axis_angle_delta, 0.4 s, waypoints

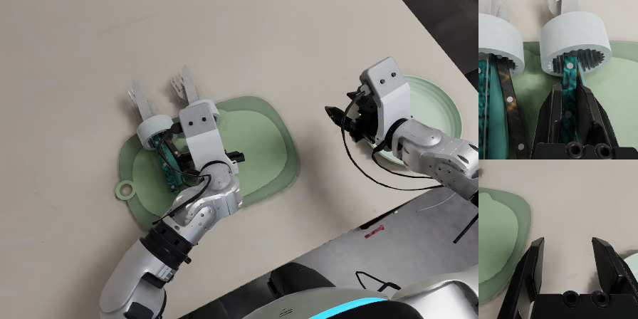R 322 -246 104, 85 17 -50, 19 -98 -1, 44. L 378 -13 44, 80 -10 -60, -13 -99 0, 13. Camera 86 39 675, 34 -14 -93, -38 -92 0

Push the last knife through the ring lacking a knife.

right position: 0.0 0.0 0.0; rotation: -0.95 -0.32 0.05 0.1; gripper: 4.4
left position: 0.5 0.2 -0.2; rotation: -0.01 -0.97 0.23 2.1; gripper: 0.0
